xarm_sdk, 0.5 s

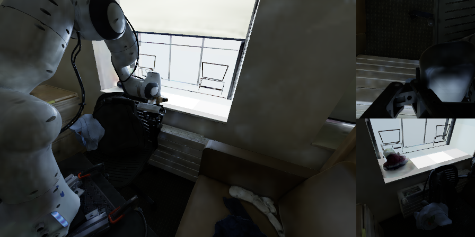R 591 201 -25, -2 -1 -100, -37 93 0, 51. Camera 26 -420 498, 70 52 -48, 63 -78 7
arm.set_servo_cartesian([590.9, 200.6, -25.4, -179.9, -1.5, -158.2])
arm.set_gripper_position(492)

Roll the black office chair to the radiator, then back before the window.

arm.set_servo_cartesian([546.7, 257.9, -33.7, -180.0, -0.2, -163.2])
arm.set_gripper_position(93)
